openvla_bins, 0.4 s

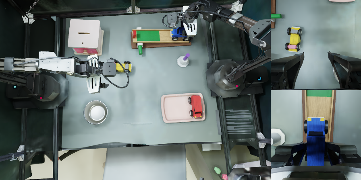R 247 -304 1012, -11 20 97, -8 -98 19, 36. L -128 -50 860, 42 14 89, 6 98 -18, 51. Camera 1029, 0 -18 -98

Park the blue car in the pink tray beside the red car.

107 172 76 147 107 81 0 128 128 128 128 128 128 225
